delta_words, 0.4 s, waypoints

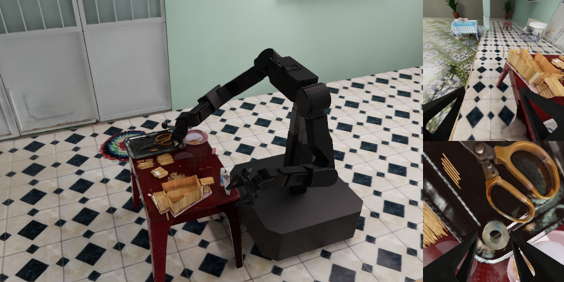R -191 1203 1731, -25 97 5, 25 1 97, 59. L 90 1094 1191, -88 36 -30, -33 -3 94, 99. Camera 1223, 0 56 83, 100 0 0

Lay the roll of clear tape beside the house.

R left 1 away 2 tipaway 1 close 20 L right 0 tipaway 0
